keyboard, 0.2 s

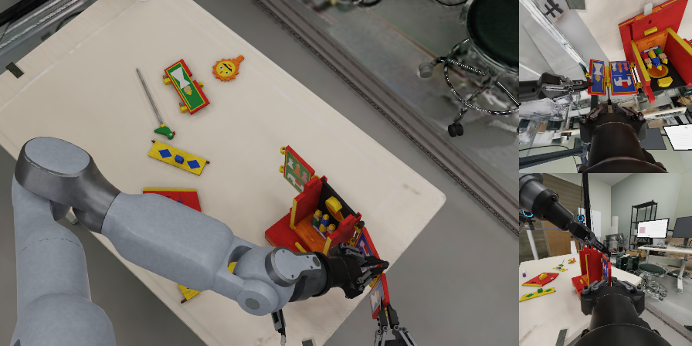R 230 1182 285, -8 22 97, 100 0 8, 8. L 221 1121 336, 73 63 27, -34 -1 94, 10. Camera 1335, 0 91 42, 100 0 0

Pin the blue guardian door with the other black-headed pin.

R> x8 L> f3 x10
